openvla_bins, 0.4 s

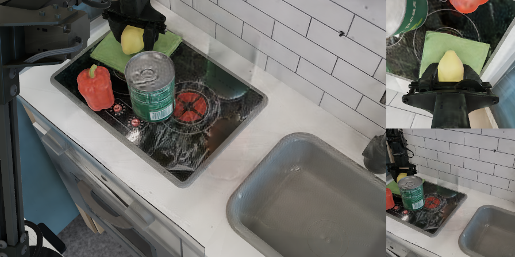R -87 -141 731, 0 51 86, -95 -27 16, 36. Camera 578, 0 -52 -85

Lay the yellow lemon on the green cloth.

128 129 129 130 129 126 254
